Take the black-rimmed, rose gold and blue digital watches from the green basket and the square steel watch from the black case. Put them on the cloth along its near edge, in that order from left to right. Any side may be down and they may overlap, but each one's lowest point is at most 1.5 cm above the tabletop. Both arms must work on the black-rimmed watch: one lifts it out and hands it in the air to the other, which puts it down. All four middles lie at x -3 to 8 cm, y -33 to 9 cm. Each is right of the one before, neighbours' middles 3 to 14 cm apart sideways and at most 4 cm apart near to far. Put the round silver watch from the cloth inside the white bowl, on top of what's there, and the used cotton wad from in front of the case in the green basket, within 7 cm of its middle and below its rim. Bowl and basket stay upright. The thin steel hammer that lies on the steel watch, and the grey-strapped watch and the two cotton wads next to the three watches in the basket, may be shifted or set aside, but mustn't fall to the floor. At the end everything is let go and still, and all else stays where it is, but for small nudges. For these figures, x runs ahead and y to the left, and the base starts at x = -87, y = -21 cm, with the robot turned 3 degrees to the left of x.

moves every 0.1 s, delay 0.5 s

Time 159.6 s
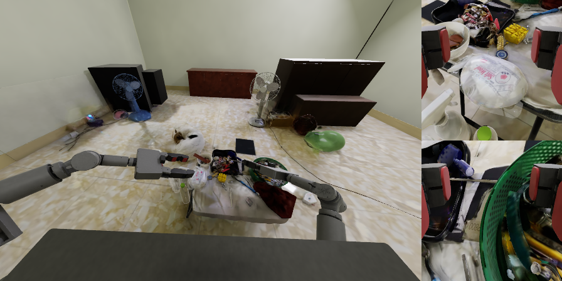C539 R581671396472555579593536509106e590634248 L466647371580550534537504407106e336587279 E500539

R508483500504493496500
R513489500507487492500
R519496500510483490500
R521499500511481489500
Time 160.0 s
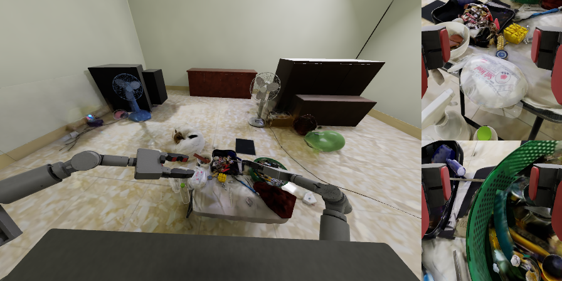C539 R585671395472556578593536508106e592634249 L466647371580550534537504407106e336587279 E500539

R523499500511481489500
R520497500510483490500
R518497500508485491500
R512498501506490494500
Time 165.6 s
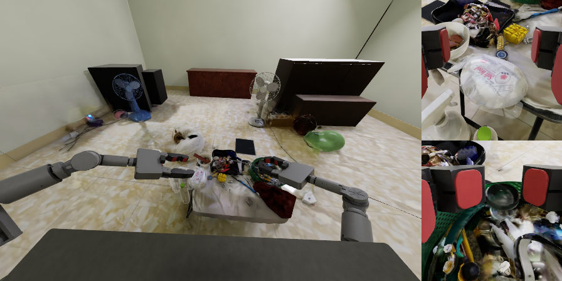C539 R590663393449541575583501556010e611632253 L466647371580550534537504407106e336587279 E500539

R441497481494505506497 L528508494501499496500e506509503
R443498481494505505497 L540510492501499494500
R442497480495505506497 L552514488501500493500
R443497481495505506497e470488469 L557516488501499492500
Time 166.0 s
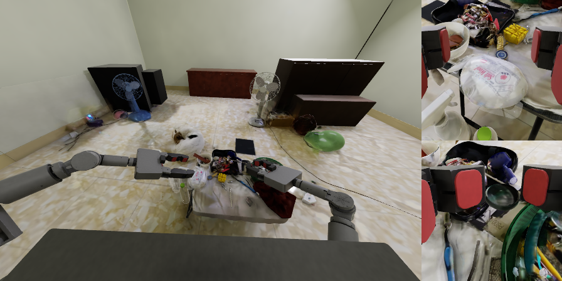C539 R566661385450542576586513550011e594635243 L466647371580550534537504407106e336588279 E500539

R449497483495504505497e481490474 L554514488501499493500
R455497485496503504497 L548511490501500493500e536547488
R471498490497502503497 L533508493501500495500e528534489
R482499494498502502497 L520505495500499497500
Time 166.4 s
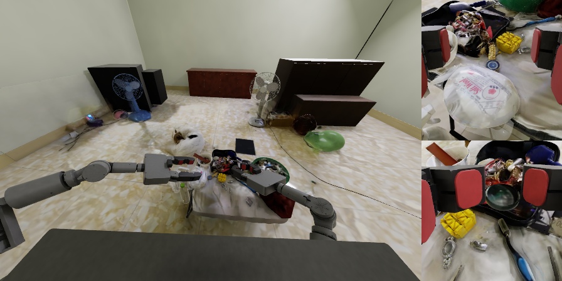C539 R541660378451544576587524542011e574631233 L479651368583544535538503408106e340594280 E500539

R492500498e508504496 L509502497
Re513507499 L502500500
hold
hold
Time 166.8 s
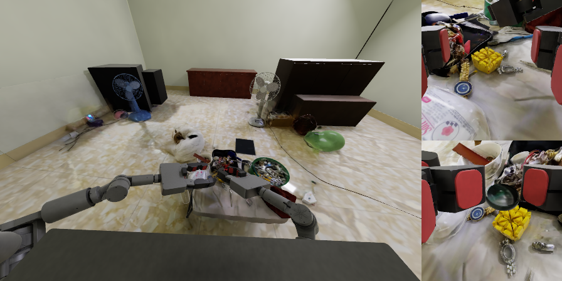C539 R520659372452545575587533536011e563627223 L500657363587535536538499408106e352611277 E500539

hold
hold
hold
L505503502500500500460
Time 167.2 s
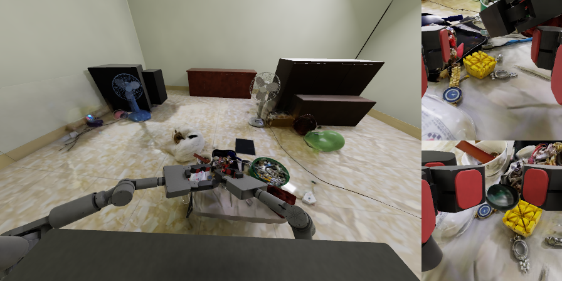C539 R517660371453546575587534534011e563627221 L504657362587533536539499408106e356616275 E500539

L511507505500500500460
L520511508499500500512
L525513511
L525511510
L522506509501500499514
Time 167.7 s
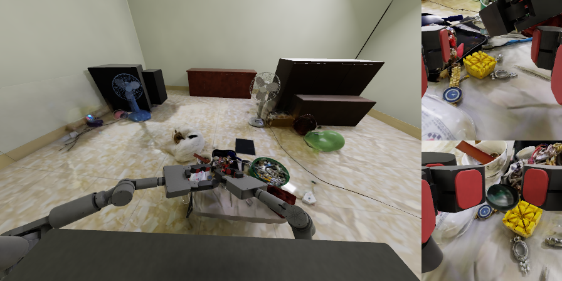C539 R517659371453545576587535534011e563626221 L504658362587534536539499408078e357616276 E500539

L517506508e522509502
L515503506e521509500
L509502503499500500460
L503500501499500500460
